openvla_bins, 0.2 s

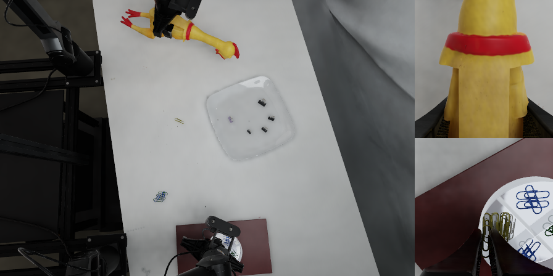R 9 303 669, -4 20 98, 91 40 -5, 7. L -104 -331 709, 0 19 98, -32 93 -18, 54. Camera 757, 0 -19 -98

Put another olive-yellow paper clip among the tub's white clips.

127 127 128 128 128 128 0 128 128 128 128 128 128 129
